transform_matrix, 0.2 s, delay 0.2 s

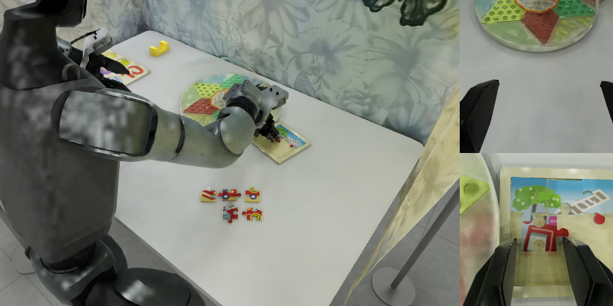R 400 -114 18, 54 -13 -83, -21 -98 2, 35. L 234 187 127, 65 -48 -58, -59 -81 1, 81. Camera -156 -451 579, 55 46 -70, 64 -77 0
right matrix: 0.813 -0.214 0.542 0.400 -0.168 -0.977 -0.134 -0.114 0.558 0.018 -0.830 0.018; gripper: 0.035
left matrix: 0.478 -0.588 0.652 0.234 -0.336 -0.809 -0.483 0.187 0.812 0.012 -0.584 0.127; gripper: 0.081

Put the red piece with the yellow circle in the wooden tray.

right matrix: 0.815 -0.206 0.541 0.381 -0.169 -0.979 -0.117 -0.122 0.554 0.004 -0.833 0.040; gripper: 0.043
left matrix: 0.479 -0.588 0.652 0.233 -0.336 -0.809 -0.483 0.187 0.811 0.012 -0.585 0.127; gripper: 0.082
